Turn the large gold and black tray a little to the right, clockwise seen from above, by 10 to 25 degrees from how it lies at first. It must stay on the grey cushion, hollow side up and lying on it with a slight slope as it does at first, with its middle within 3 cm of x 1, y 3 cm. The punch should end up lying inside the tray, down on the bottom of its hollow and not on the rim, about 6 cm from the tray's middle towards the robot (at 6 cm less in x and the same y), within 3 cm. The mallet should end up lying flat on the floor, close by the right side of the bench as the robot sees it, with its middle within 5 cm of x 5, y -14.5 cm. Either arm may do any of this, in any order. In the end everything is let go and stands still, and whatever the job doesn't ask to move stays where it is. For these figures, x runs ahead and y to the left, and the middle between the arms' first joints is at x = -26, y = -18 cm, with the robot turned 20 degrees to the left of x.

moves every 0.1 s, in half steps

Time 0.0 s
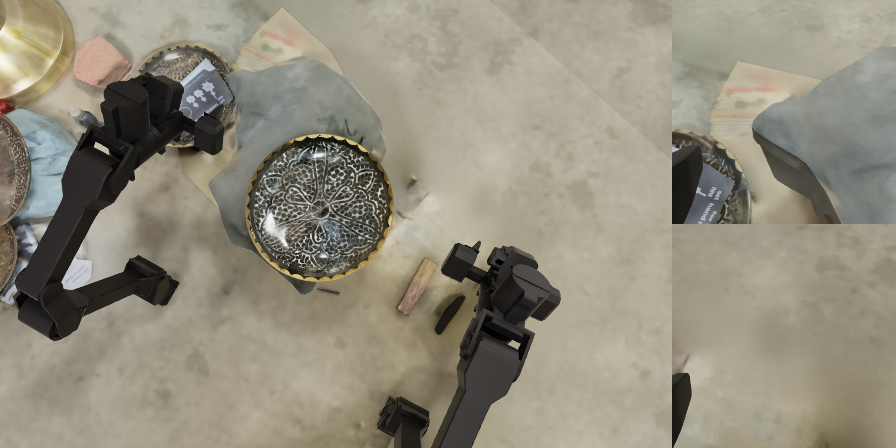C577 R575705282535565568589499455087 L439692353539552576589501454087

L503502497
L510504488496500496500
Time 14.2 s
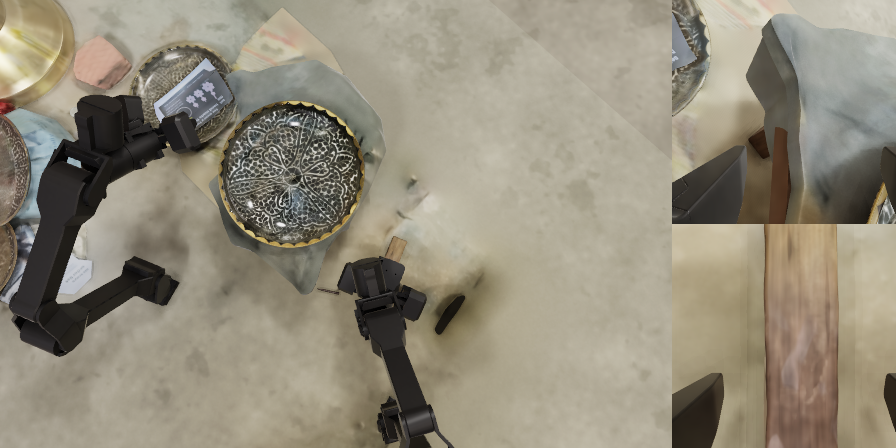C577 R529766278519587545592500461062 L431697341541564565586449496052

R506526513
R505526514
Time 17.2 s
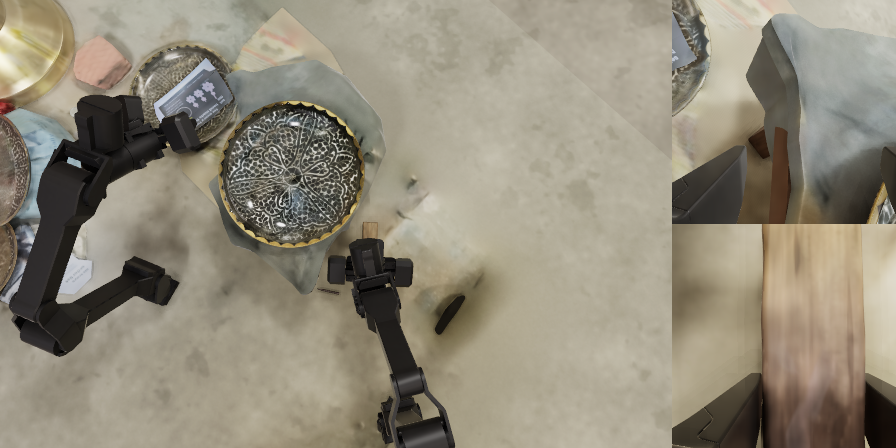C577 R520771289502588548600500496032 L431697341541564565586449496052

hold
hold
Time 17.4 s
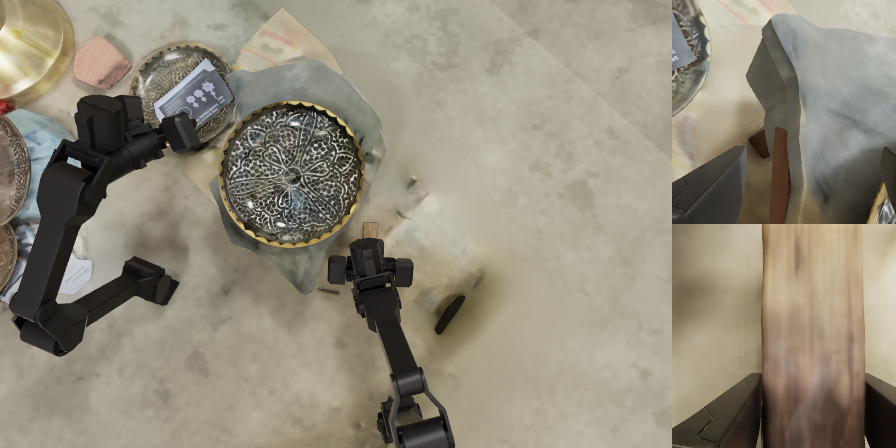C577 R520771289502588548600500496032 L431697341541564565586449496052

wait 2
R499504501
R500508500
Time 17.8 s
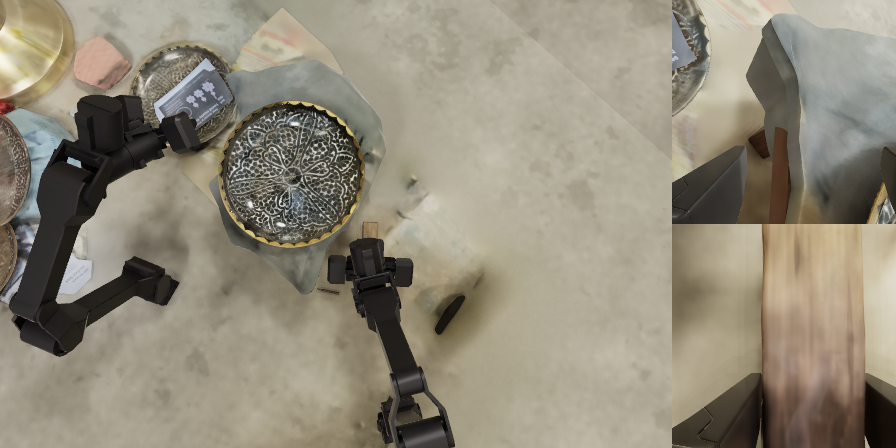C577 R520771290502588548600500496032 L431697341541564565586449496052

R500510500
R501510499
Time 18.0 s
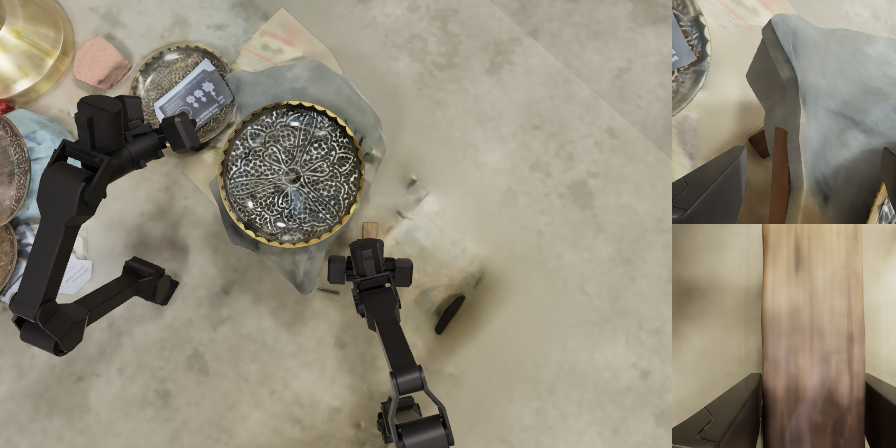C577 R520772290502588548600500496032 L431697341541564565586449496052

R500510497
R500510500
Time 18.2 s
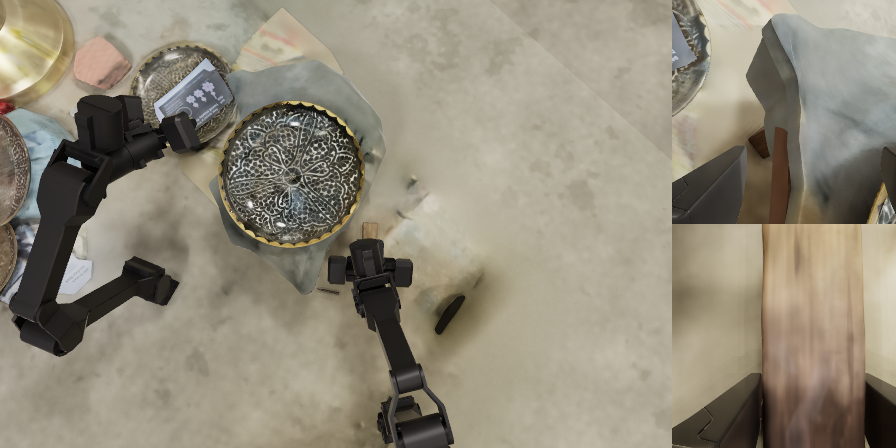C577 R520773290502588548600500496032 L431697341541564565586449496052

R500506500
R499508499
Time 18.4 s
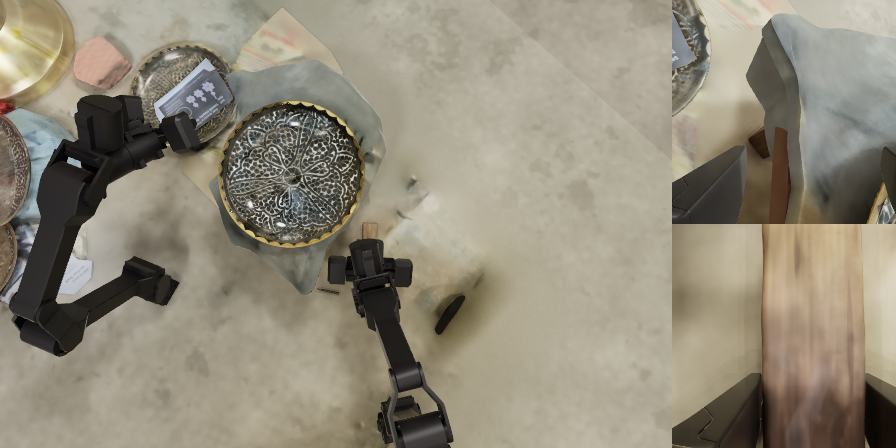C577 R520774290502588548600500496032 L431697341541564565586449496052

R500510497
R501508499
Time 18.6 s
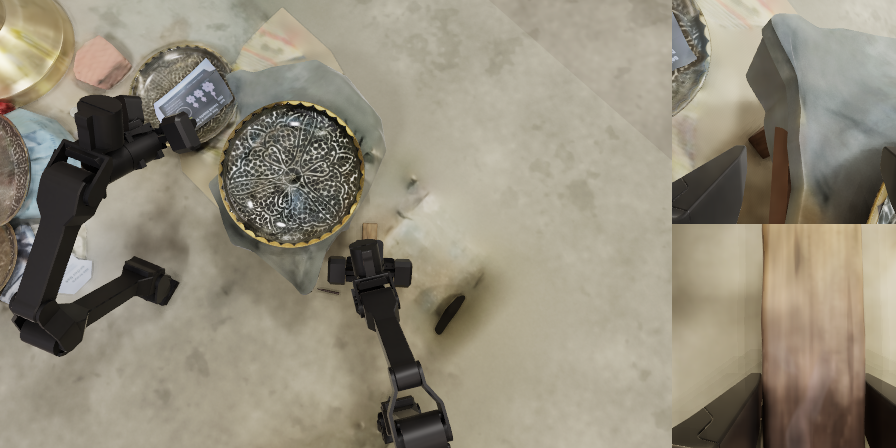C577 R520774290502588548600500496032 L431697341541564565586449496052

R501506499
R500500500
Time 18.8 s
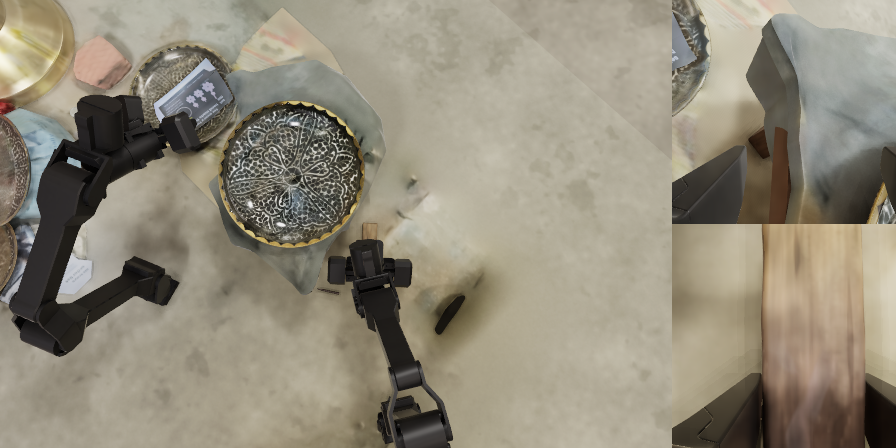C577 R520774290502587548600500496032 L431697341541564565586449496052

R500500500
hold
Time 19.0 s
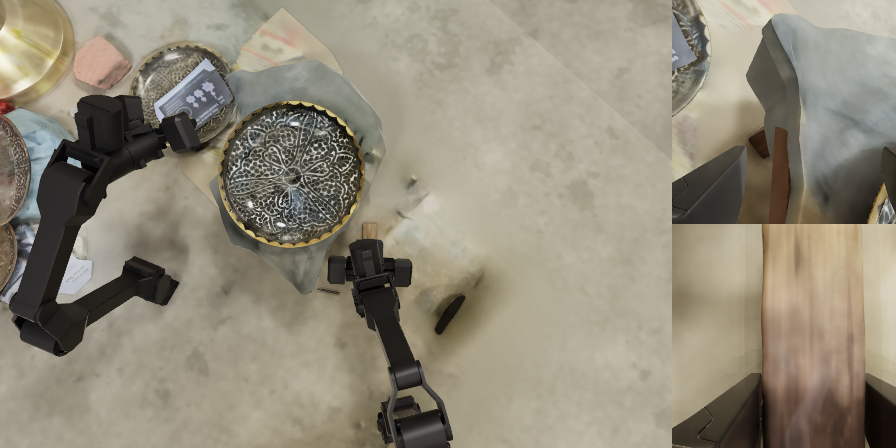C577 R520774290502588548600500496032 L431697341541564565586449496052

hold
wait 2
R500502497500500500520
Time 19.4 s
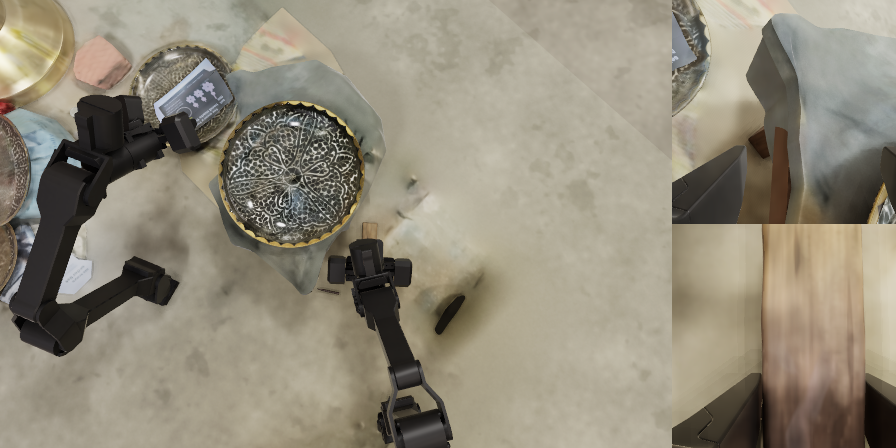C577 R520774290502588548600500496032 L431697341541564565586449496052

R500502500500500500520
R499502499500500500519
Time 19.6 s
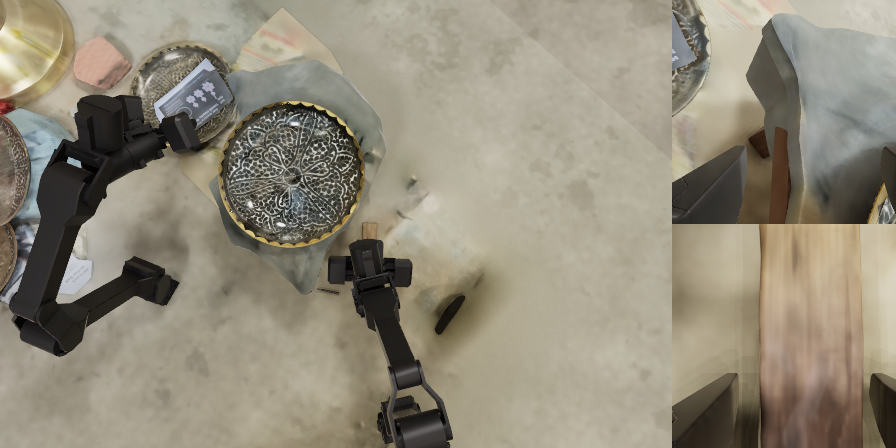C577 R520775290502588548600500496051 L431697341541564565586449496052

hold
hold
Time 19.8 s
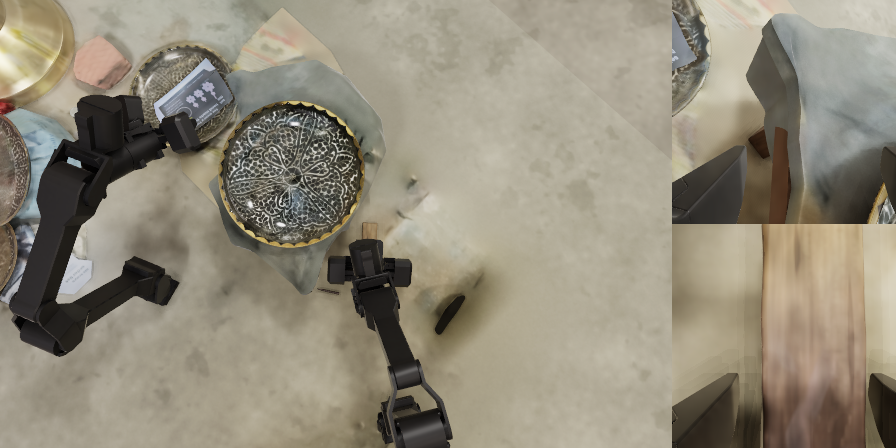C577 R520775290502588548600500496050 L431697341541564565586449496052

hold
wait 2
R501474483500498500500
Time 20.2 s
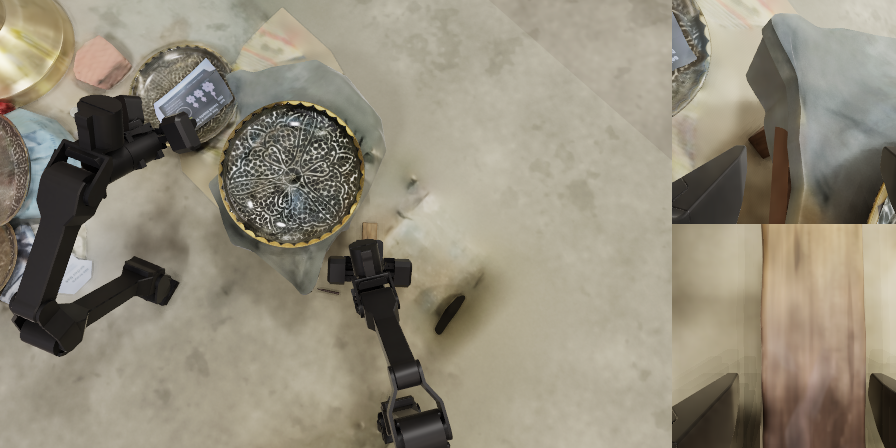C577 R520774289502588548600500496050 L431697341541564565586449496052

R502450466
R502438449500484500500
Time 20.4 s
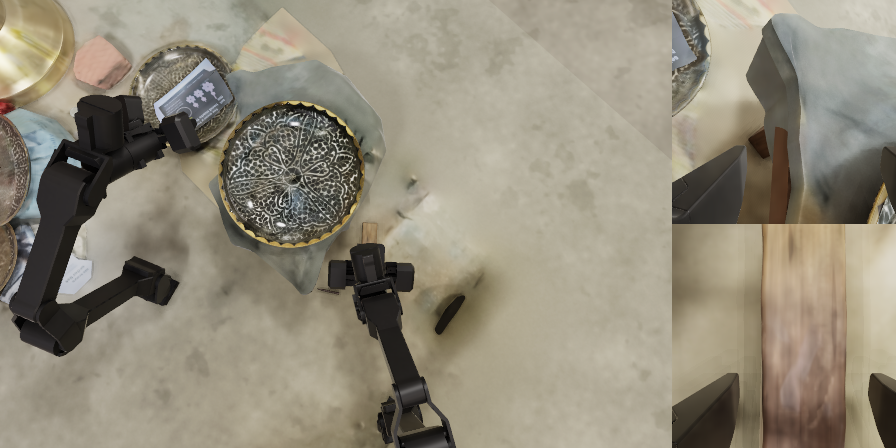C577 R520770287502588548600500496050 L431697341541564565586449496052

R504440436499472499500
R508442425500464497500
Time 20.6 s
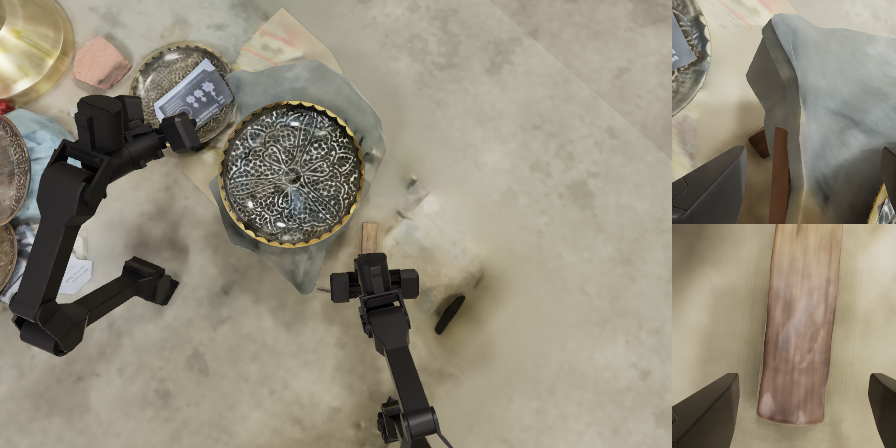C577 R521762279496588548600500509050 L431697341541564565586449496052

R511440423501464499500
R507464451501478499500
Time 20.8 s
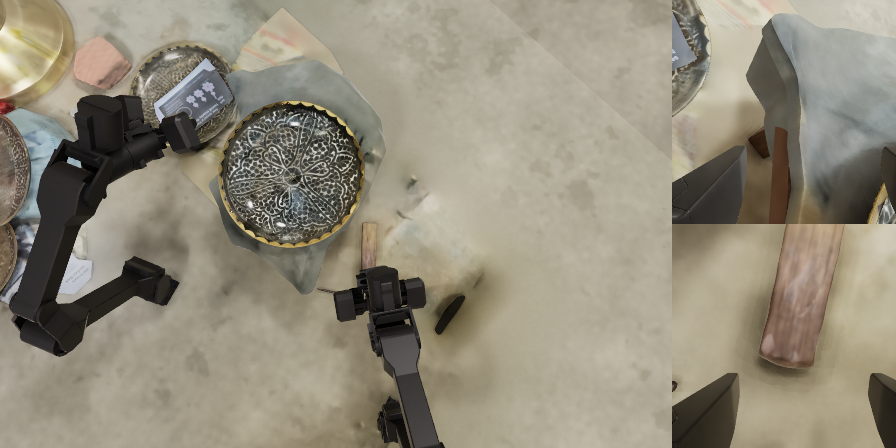C577 R522757273493587548599499517050 L431697341541564565586449496052

R501488483500492500500
R500498500
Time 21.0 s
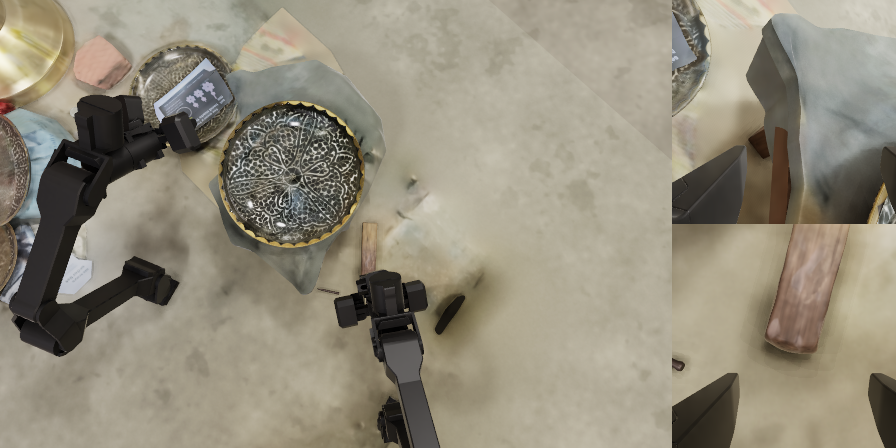C577 R522756271491588547598499521050 L431697341541564565586449496052

hold
hold
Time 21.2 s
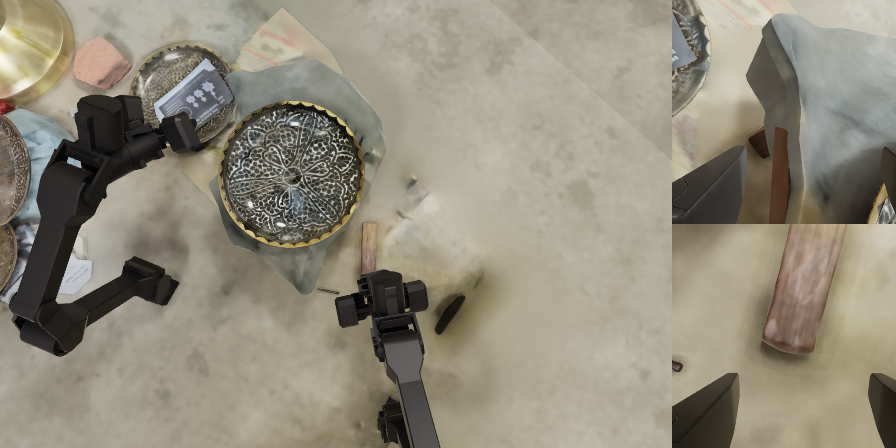C577 R522756271491588547598499521050 L431697341541564565586449496052

hold
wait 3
R496504501501496499500
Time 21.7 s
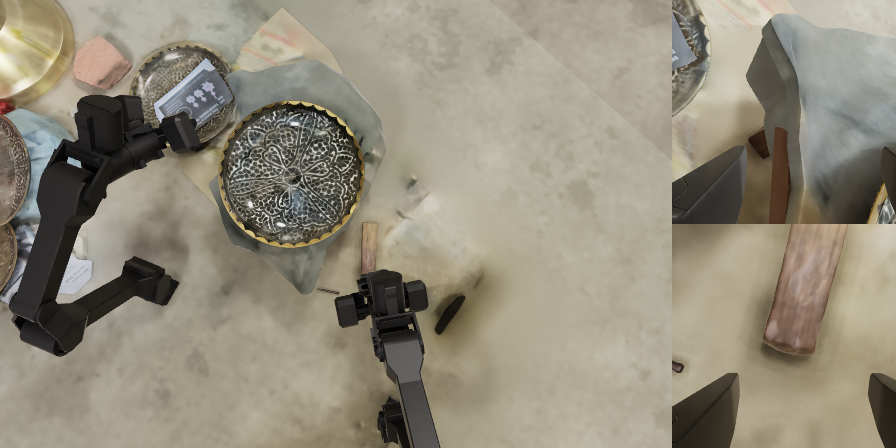C577 R522756271491587548598499521050 L431697341541564565586449496052

R480514502501480499500
R462530500501462499500
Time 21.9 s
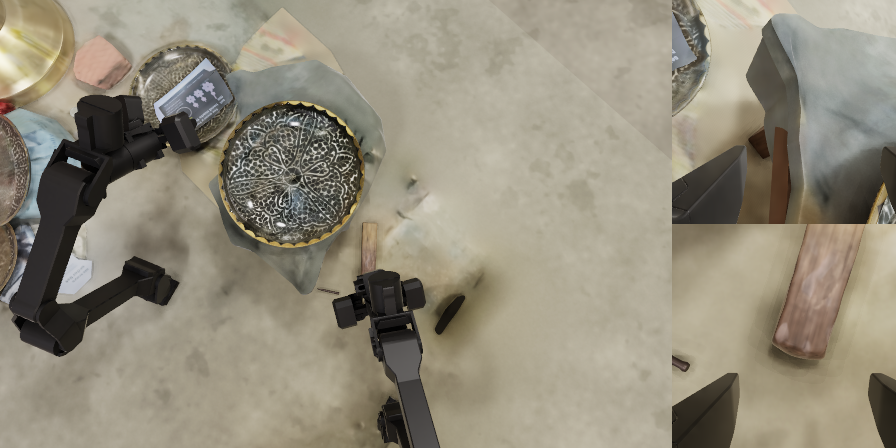C577 R519757271487587547596498529050 L431697341541564565586449496052

R448540499504446499500
R438544497509436498500
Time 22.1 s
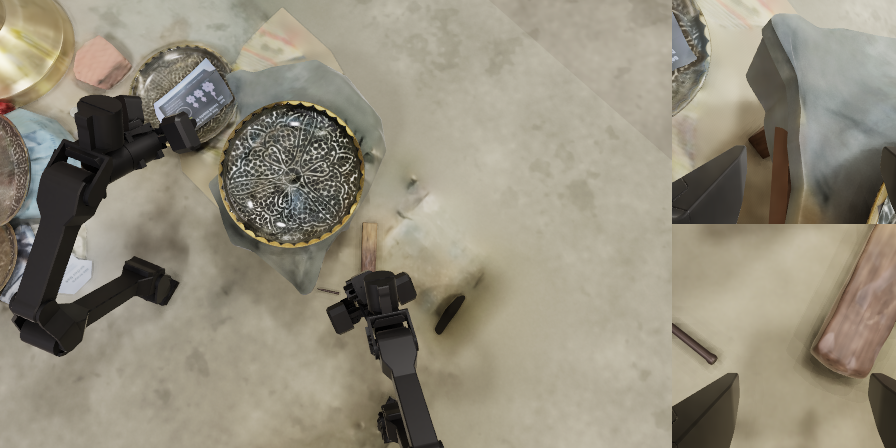C577 R514761271478586545588498548050 L431697341541564565586449496052

R435542489511432498500
R437542482513434499500
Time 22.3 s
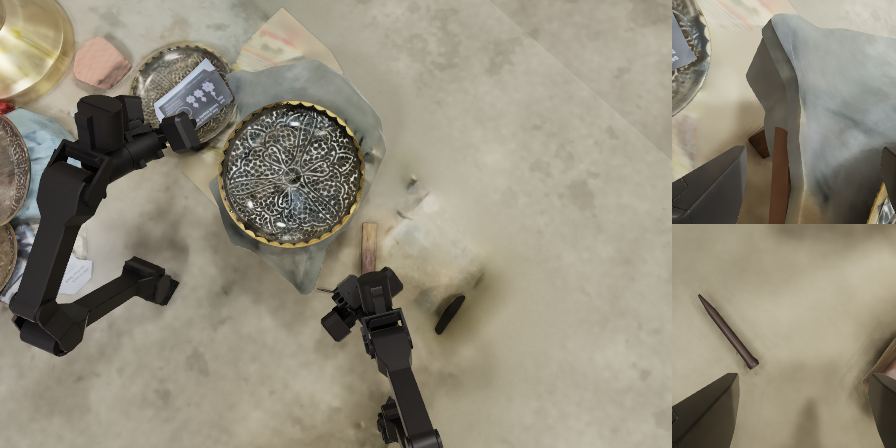C577 R507765270468585542574495567050 L431697341541564565586449496052

R446536482516440499500
R457526482513452499500
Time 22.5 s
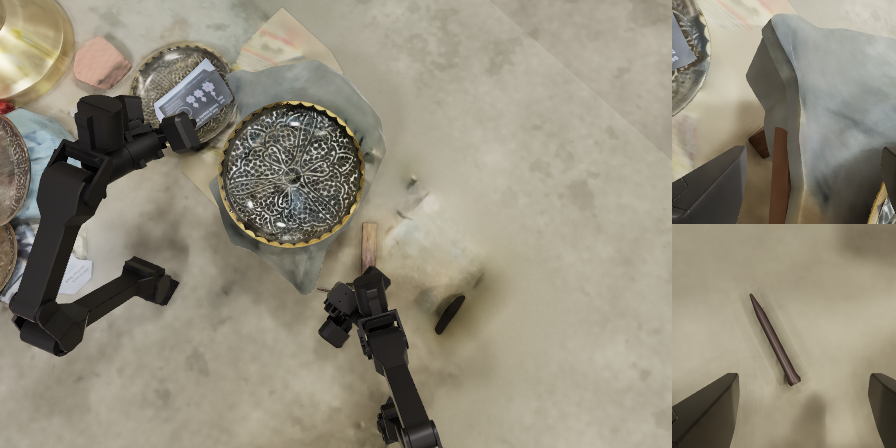C577 R502769268459582540559491580050 L431697341541564565586449496052

R475516488508472500500
R490506492503490500500
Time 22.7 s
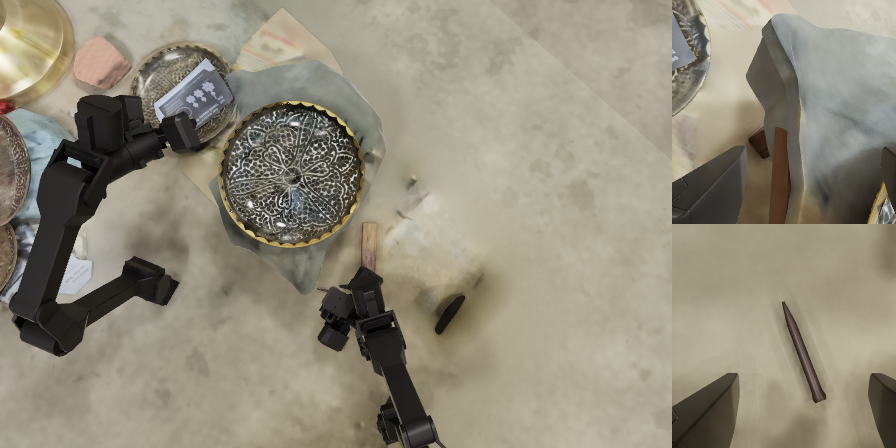C577 R500770267456581538553489584050 L431697341541564565586449496052

R500504497
hold
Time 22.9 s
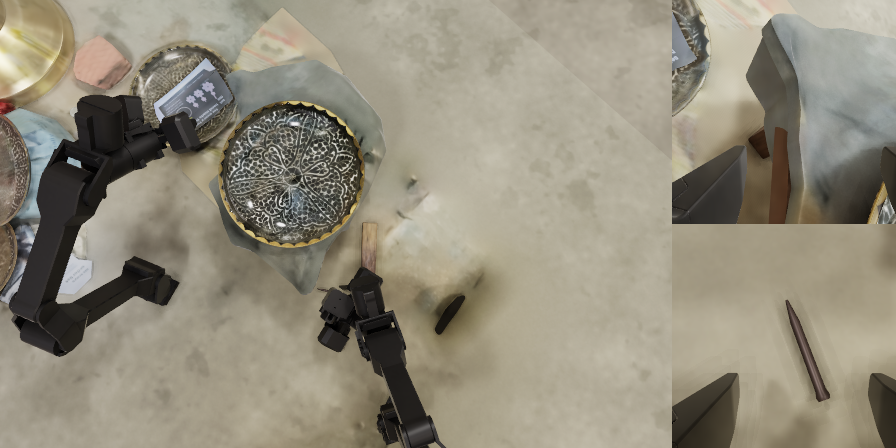C577 R500770267456581538552489585050 L431697341541564565586449496052

hold
hold
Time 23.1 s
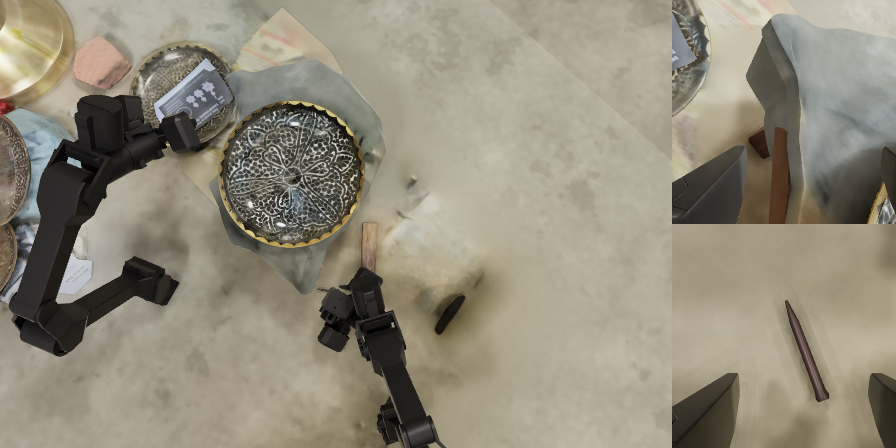C577 R500770267456581538552489585050 L431697341541564565586449496052

R499502501500500500473
R497506503500500500473
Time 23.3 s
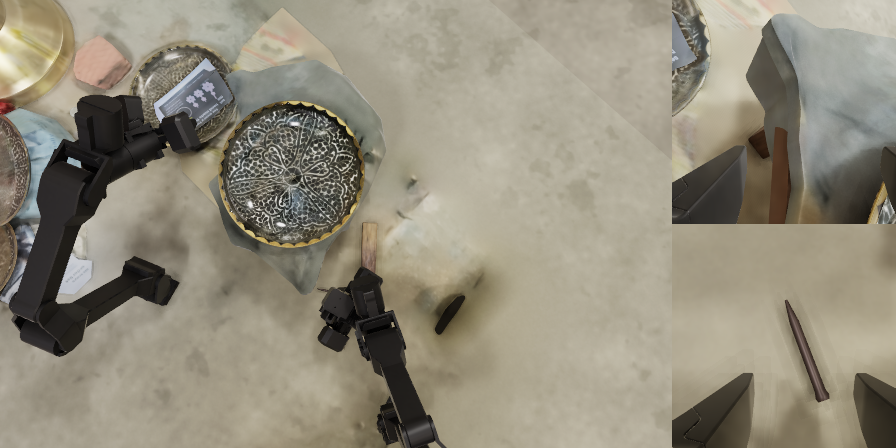C577 R500770267456581538552489585027 L431697341541564565586449496052

R497506506500500500485
R495506507500500500507
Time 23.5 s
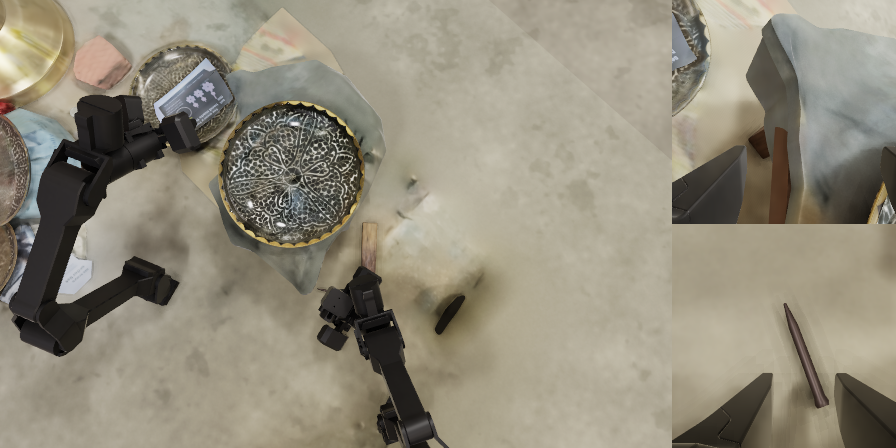C577 R499771268456581538552489585024 L431697341541564565586449496052

R497508506
R497508506
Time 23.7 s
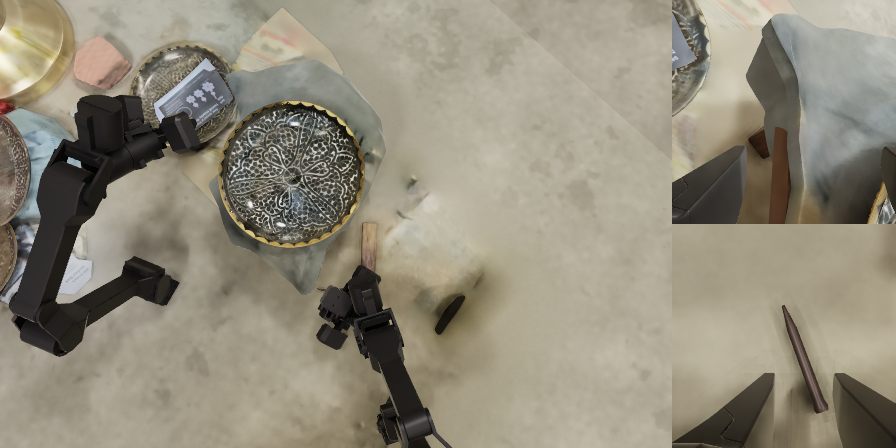C577 R499772268456581538552489585022 L431697341541564565586449496052

R496508504
R496508504
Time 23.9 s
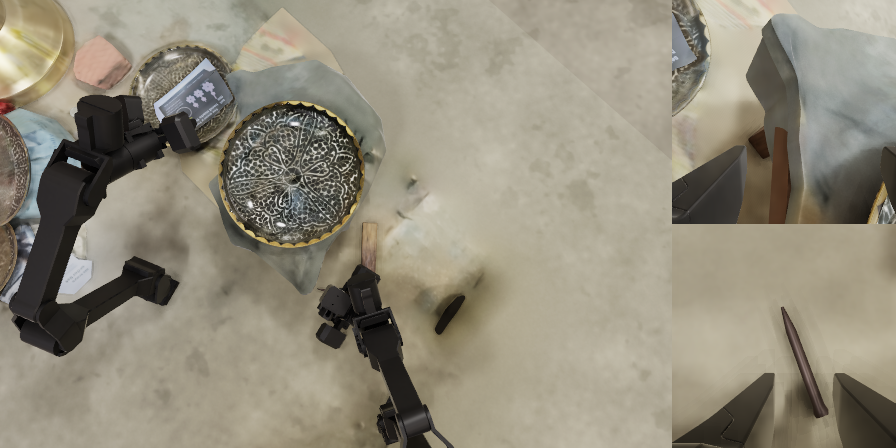C577 R499772269456581538552489585022 L431697341541564565586449496052

R496508504
R497506506
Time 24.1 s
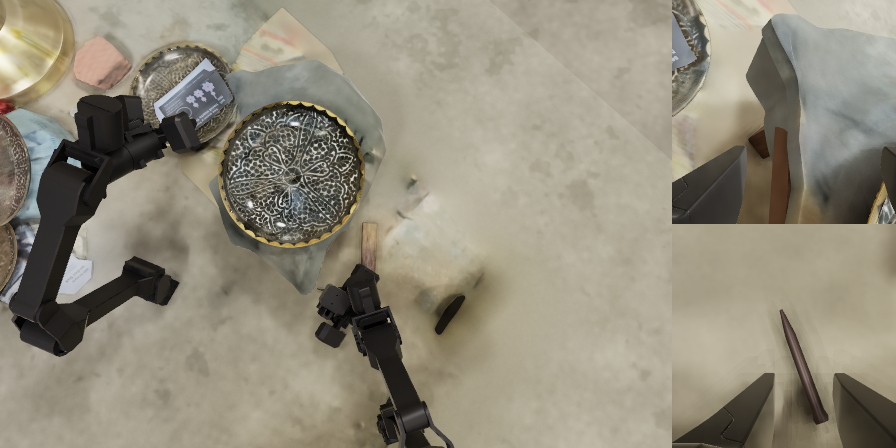C577 R498773269456581538552489585022 L431697341541564565586449496052

R498508504
R497508503
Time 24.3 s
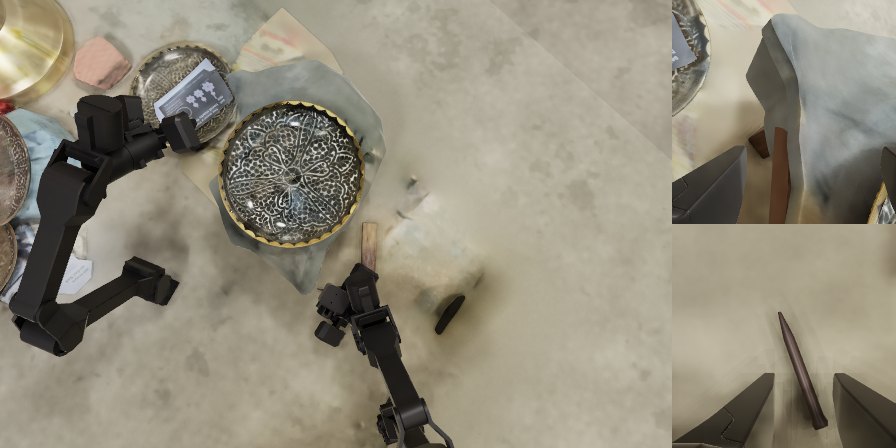C577 R498774270456581538552489585022 L431697341541564565586449496052

R496508504
R496508504
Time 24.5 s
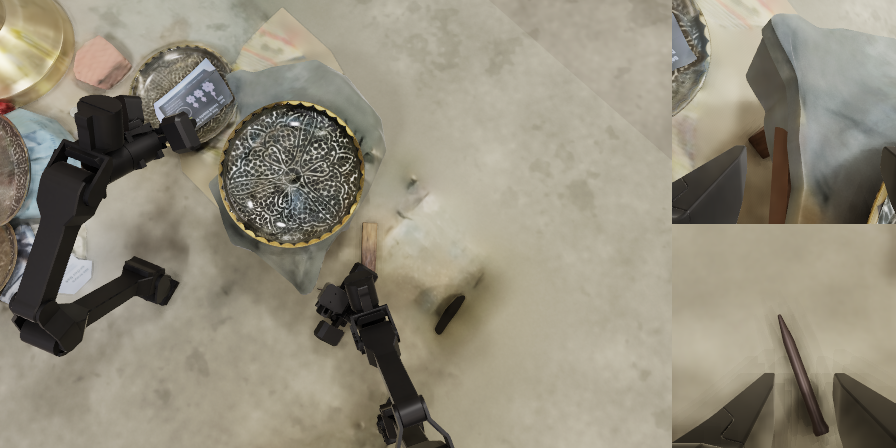C577 R498775270456581538552489585022 L431697341541564565586449496052

R497508506
R495506507
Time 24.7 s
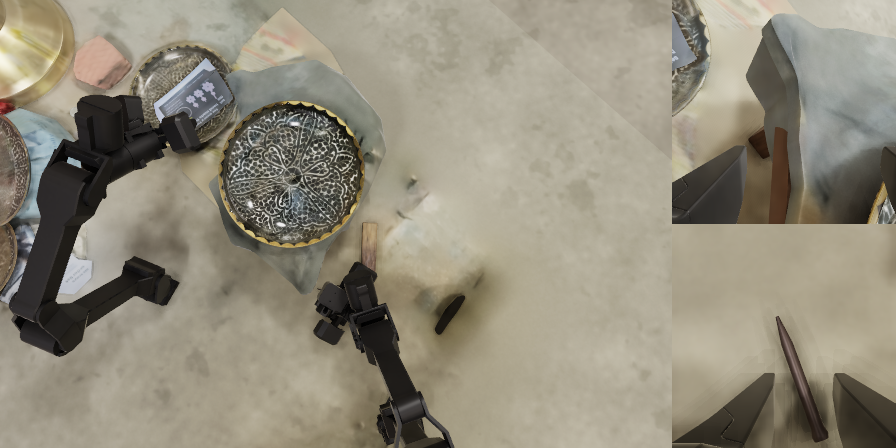C577 R497775270456581538552489585022 L431697341541564565586449496052

R497506506
R496508504
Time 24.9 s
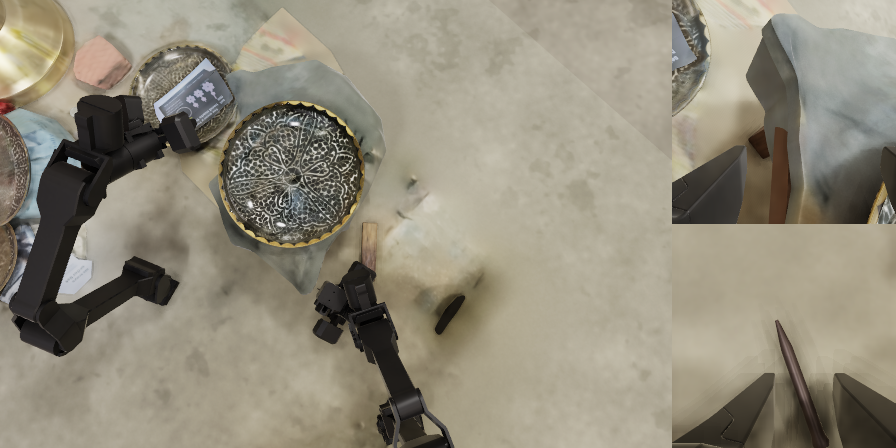C577 R497776271456581538552489585022 L431697341541564565586449496052

R497504503
R499504501
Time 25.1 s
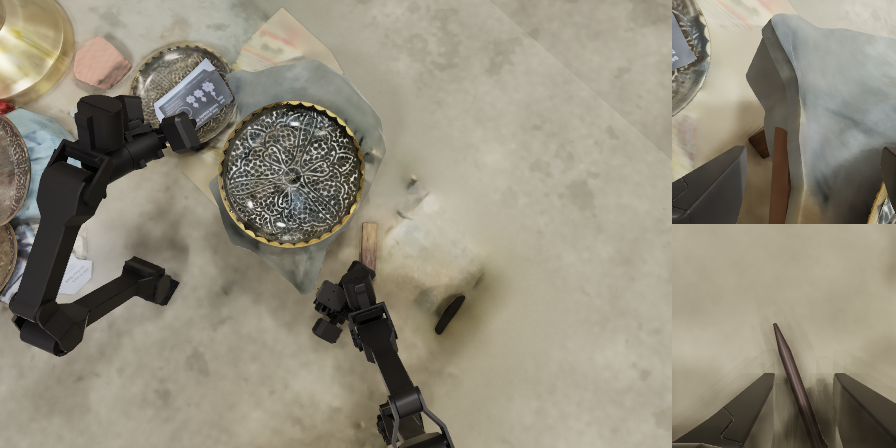C577 R497776271456581538552489585022 L431697341541564565586449496052

R500500500
R500500500
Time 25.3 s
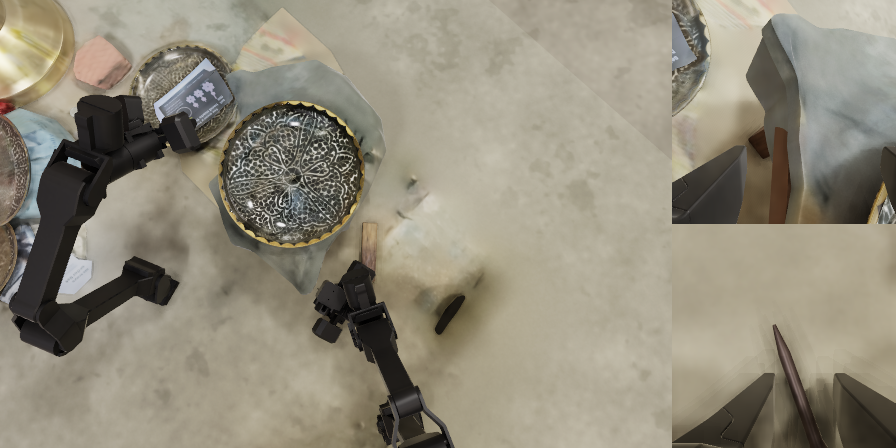C577 R496776271456581538552489585022 L431697341541564565586449496052

hold
hold
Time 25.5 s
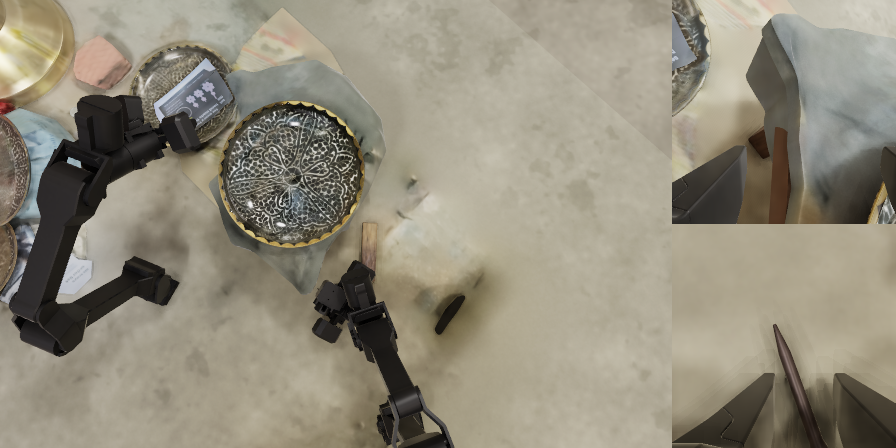C577 R496776271456581538552489585022 L431697341541564565586449496052

hold
R500500500500500500477
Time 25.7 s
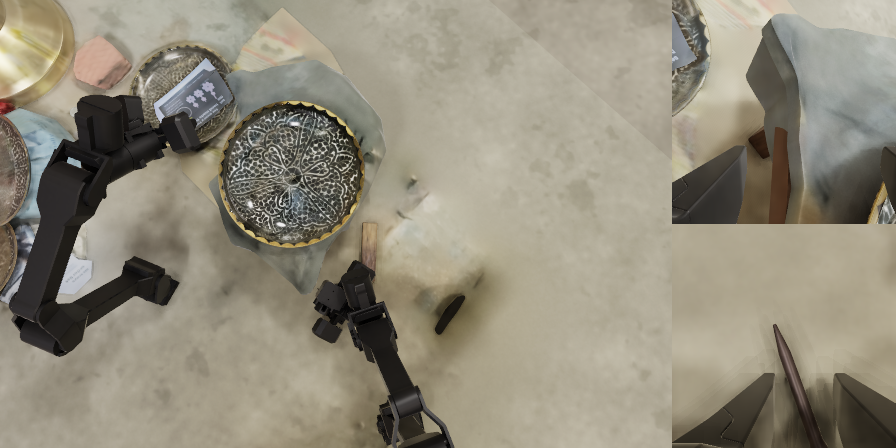C577 R496776271456581538552489585016 L431697341541564565586449496052

R500500500500500500477
R501502499500500500490
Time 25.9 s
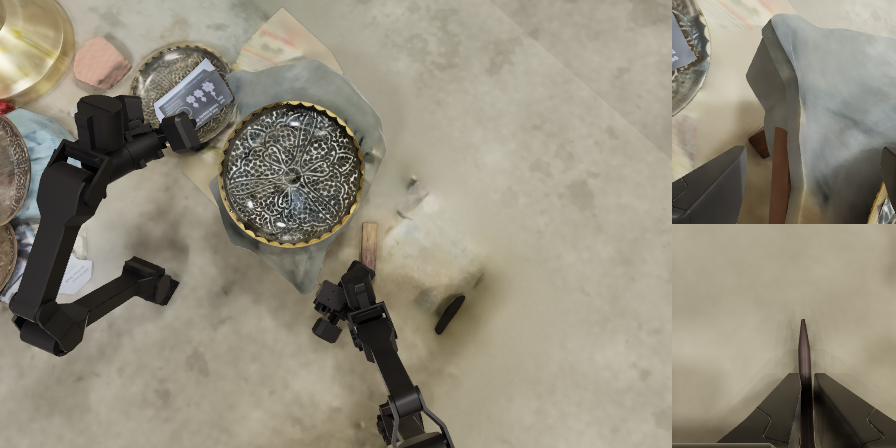C577 R496776271456581538552489585004 L431697341541564565586449496052

hold
hold
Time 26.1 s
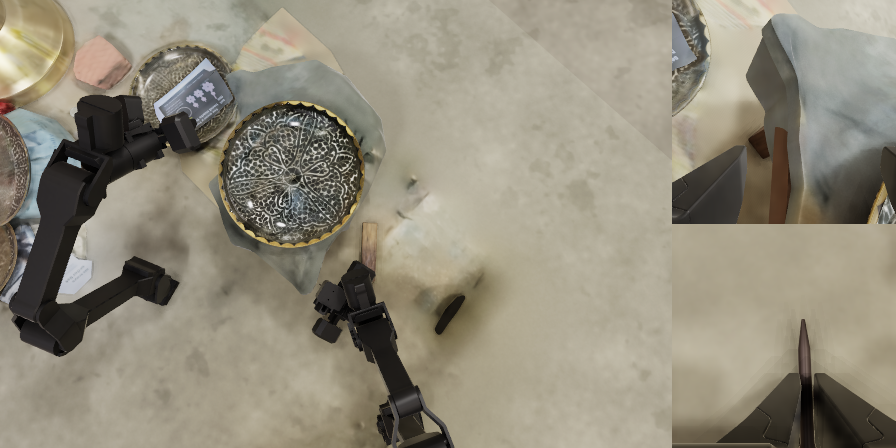C577 R496776271456581538552489585004 L431697341541564565586449496052

hold
R522470494500512500496
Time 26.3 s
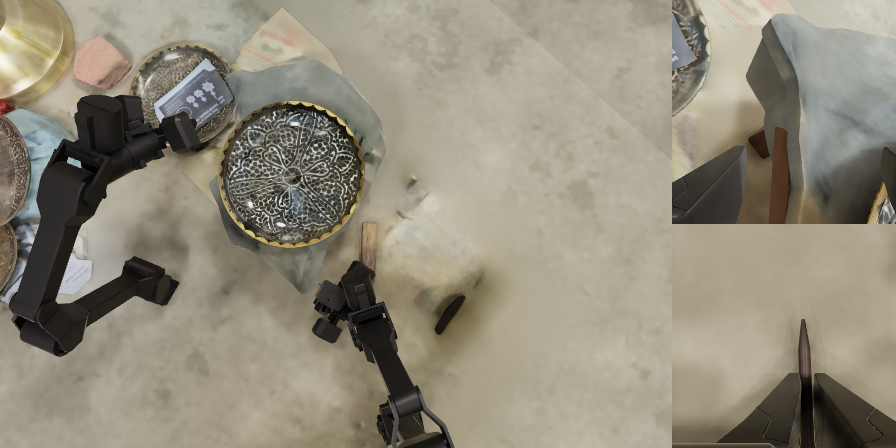C577 R497776271456581538552489585004 L431697341541564565586449496052

R545442486500522500496
R553420487500532500496
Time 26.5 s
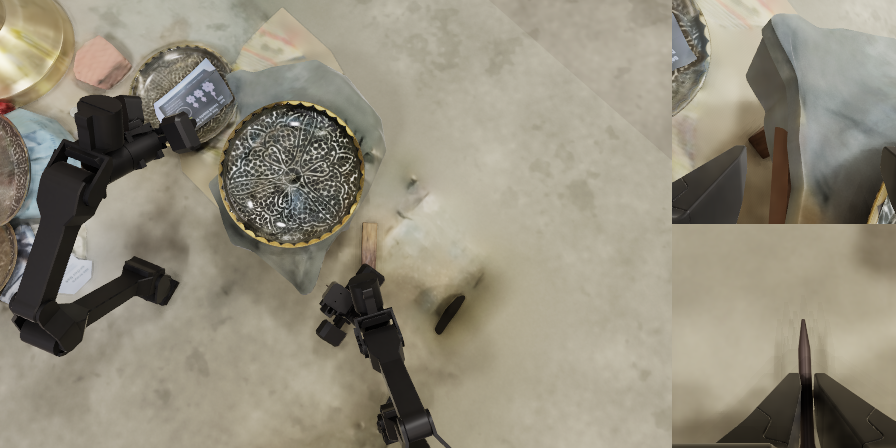C577 R502769269460582542560489579004 L431697341541564565586449496052

R549412485500534500496
R534394493503534503496
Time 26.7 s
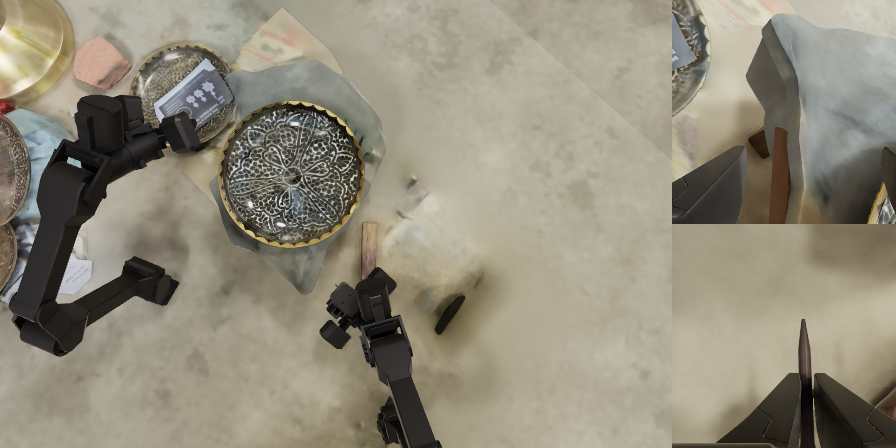C577 R506759268465581547569489571004 L431697341541564565586449496052

R523390495503532503496
R510384499504528504496
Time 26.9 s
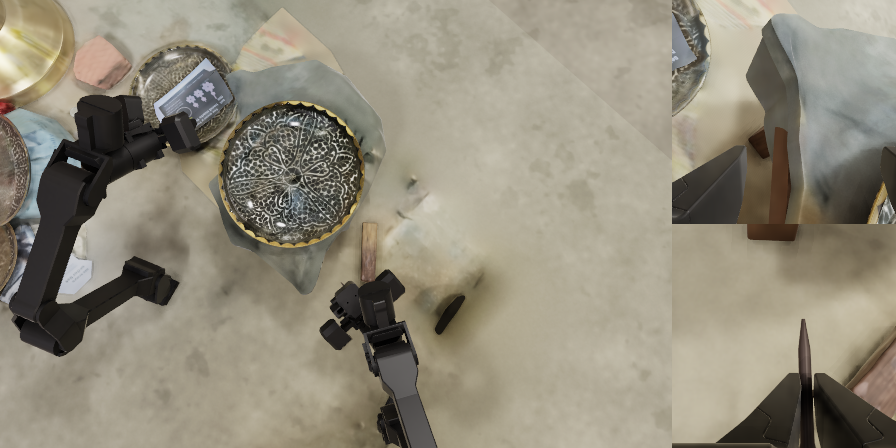C577 R508748268469581551577489563004 L431697341541564565586449496052

R506384500503526503496
R497386508504522504496
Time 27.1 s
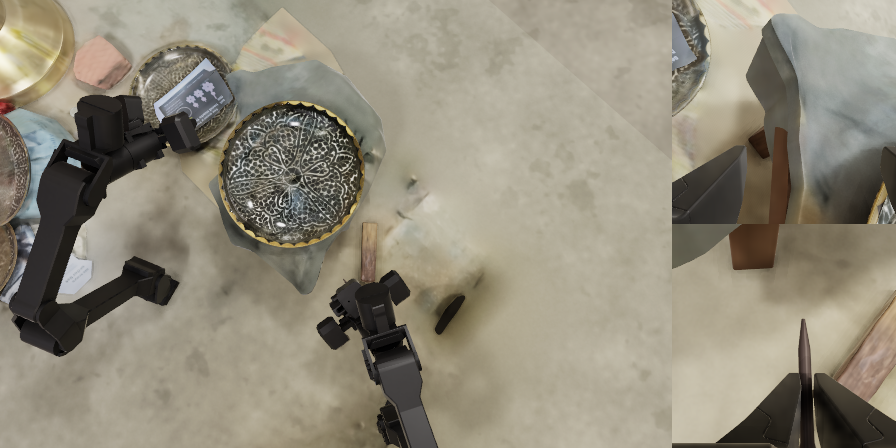C577 R508739268472580553581489558004 L431697341541564565586449496052

R489384515505520506496
R475394526507518507496
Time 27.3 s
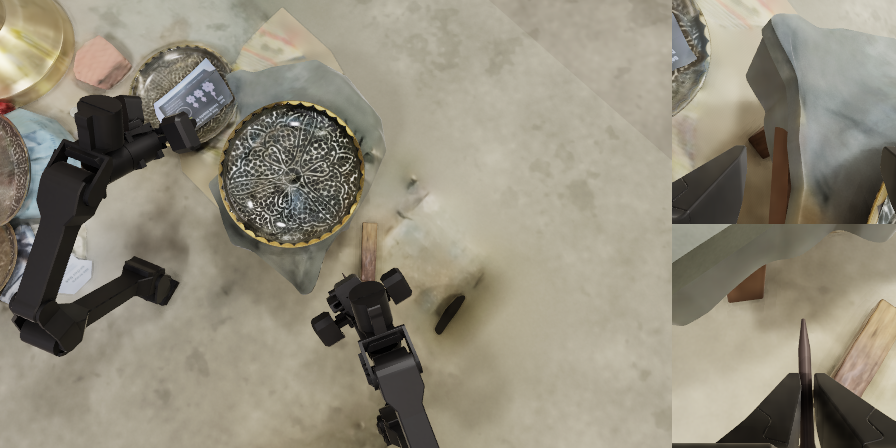C577 R507728270475578557585490552004 L431697341541564565586449496052

R464398538507518507496
R452412552505516509496
